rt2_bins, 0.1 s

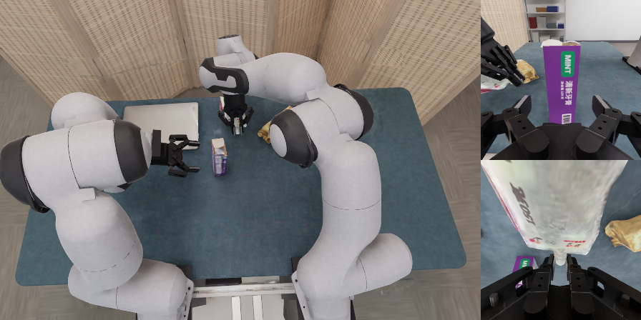R 518 -18 80, -51 -3 -86, 7 -100 -1, 16. L 397 122 127, 1 -94 -34, -100 -1 -1, 85. Camera -44 -3 1078, 40 -2 -92, -7 -100 -1

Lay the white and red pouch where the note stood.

0 125 122 128 128 128 128 255 128 128 128 128 128 128 0
